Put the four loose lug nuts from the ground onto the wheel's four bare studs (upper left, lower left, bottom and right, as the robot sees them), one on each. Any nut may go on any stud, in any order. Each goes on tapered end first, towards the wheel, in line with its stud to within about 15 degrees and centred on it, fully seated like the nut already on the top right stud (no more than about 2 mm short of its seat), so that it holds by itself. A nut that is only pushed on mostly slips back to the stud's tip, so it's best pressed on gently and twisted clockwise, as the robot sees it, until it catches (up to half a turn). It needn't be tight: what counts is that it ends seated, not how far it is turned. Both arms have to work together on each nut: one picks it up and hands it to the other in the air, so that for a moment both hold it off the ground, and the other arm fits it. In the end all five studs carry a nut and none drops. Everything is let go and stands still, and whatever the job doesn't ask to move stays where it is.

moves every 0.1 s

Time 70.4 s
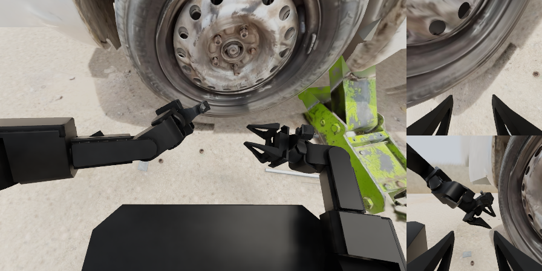C560 R530599311407474525526500597050e586604231 L483619340510564576550563440049e409562287

L462559479477492489500e475515467
L457561480476490490500
L455561482476490492500
L454559484477488494500
L454561482476488495500
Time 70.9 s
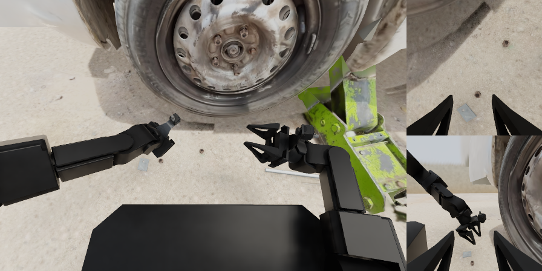C560 R530599311407474525526500597050e586604231 L467647330518589542569520430049e401566276

L458559483478489497500
L458556487481489500500
L473547492487492500500
L485541496493495501500
L504532497496498499500
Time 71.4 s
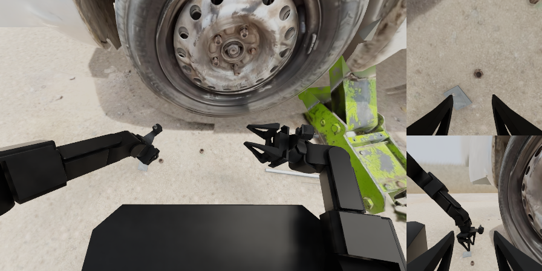C560 R530599311407474525526500597050e586604231 L452667327516596523578502437049e403569275

L508527497
L505519496
L501514494
L502510492
L505508492
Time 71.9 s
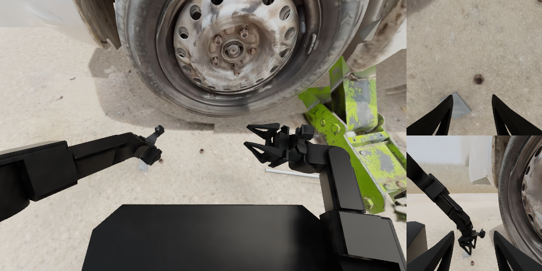C560 R530599311407474525526500597050e586604231 L452671328516596523578502438049e407571276

L506508492
L506508492
L506508492
L505506493
L503503496
